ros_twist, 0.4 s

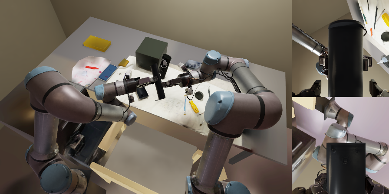R 487 -35 301, -38 93 0, -46 -19 87, 71. L 510 -9 319, 36 -93 2, 46 16 -87, 88. Camera -85 6 1045, 55 3 -83, 9 -100 2

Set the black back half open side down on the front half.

right_twist: {linear: {x: 0.000, y: 0.000, z: -0.001}, angular: {x: 0.00, y: 0.00, z: 0.00}}
right_gripper: {position: 0.031}
left_twist: {linear: {x: 0.000, y: 0.001, z: 0.002}, angular: {x: 0.00, y: 0.00, z: 0.00}}
left_gripper: {position: 0.088}
